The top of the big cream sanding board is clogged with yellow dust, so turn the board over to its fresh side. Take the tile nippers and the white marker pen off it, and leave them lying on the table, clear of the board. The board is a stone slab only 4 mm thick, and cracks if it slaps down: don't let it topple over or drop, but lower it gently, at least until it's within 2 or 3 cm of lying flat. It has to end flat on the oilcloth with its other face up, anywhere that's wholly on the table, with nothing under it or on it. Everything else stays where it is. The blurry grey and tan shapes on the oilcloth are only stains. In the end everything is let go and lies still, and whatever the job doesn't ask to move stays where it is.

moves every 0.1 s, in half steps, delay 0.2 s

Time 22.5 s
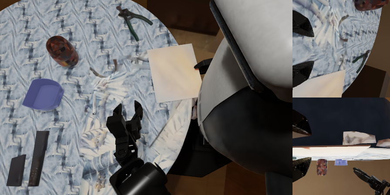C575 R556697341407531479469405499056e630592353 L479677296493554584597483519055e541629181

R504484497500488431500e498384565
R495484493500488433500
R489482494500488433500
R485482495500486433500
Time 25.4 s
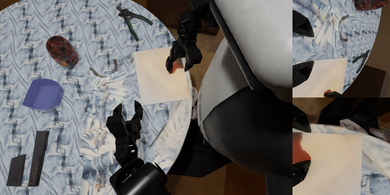C575 R533696336501596470401496483064e605599387 L479677296493554584597483519055e541629181

R489486498
R510462500
R519442505
R523434504e537464493
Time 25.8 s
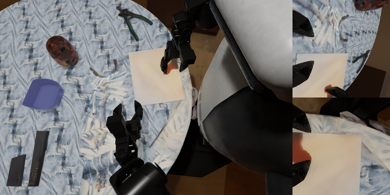C575 R530693336501595470401495484064e604600387 L479677296493554584597483519055e541629181

R523434504e542464486
R513460502
R504486501
hold
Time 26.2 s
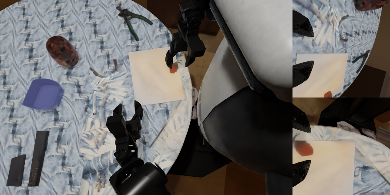C575 R534681336500595470402495483064e609595386 L479677296493554584597483519055e541629181

hold
hold
hold
hold
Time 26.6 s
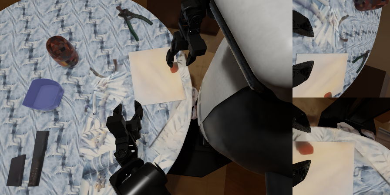C575 R534681337501596470401495483064e610594386 L479677296493554584597483519055e541629181

hold
hold
hold
hold
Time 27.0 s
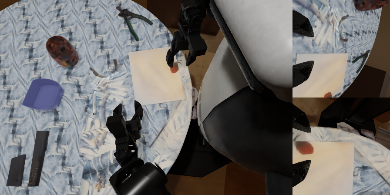C575 R534681336500595470402495483064e610594386 L479677296493554584597483519055e541629181

hold
hold
hold
hold
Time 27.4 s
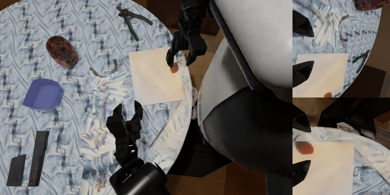C575 R534681336500595470402495483064e610594386 L479677296493554584597483519055e541629181

hold
hold
hold
hold
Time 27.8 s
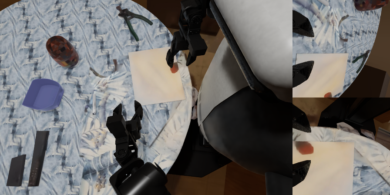C575 R534681336500595470402495483064e610594386 L479677296493554584597483519055e541629181

done
